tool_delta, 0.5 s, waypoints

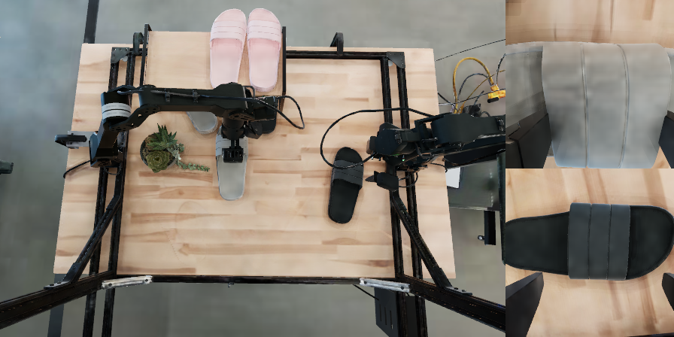R 337 854 163, -33 93 -15, 22 23 95, 80. L -57 904 236, -5 97 -23, 1 -23 -97, 66. Camera 978, 0 98 18, 100 -1 0

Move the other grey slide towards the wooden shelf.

R500500500500500500500 L502490523500499503514
